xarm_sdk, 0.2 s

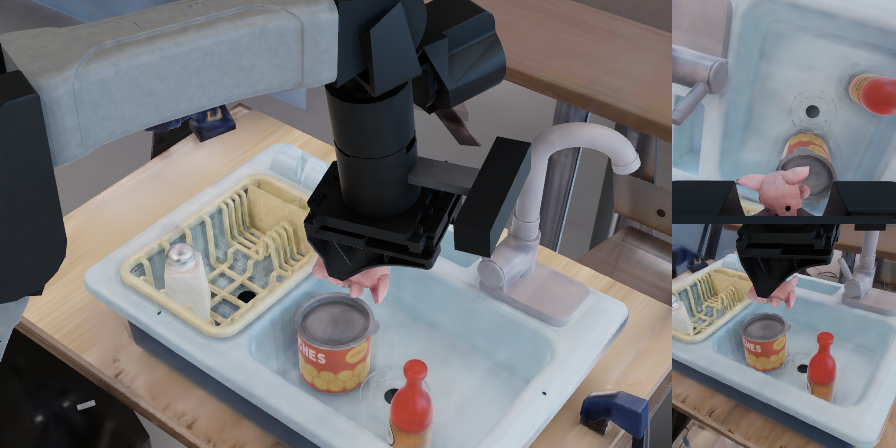R 383 -93 138, 15 -4 -99, -96 -24 -14, 17. Camera -94 -471 687, 60 48 -64, 63 -78 0
arm.set_servo_cartesian([382.9, -92.6, 138.4, -172.2, -4.1, -76.3])
arm.set_gripper_position(195)

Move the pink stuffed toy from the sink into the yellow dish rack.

arm.set_servo_cartesian([376.5, -56.1, 136.3, -177.4, -7.9, -51.7])
arm.set_gripper_position(5)
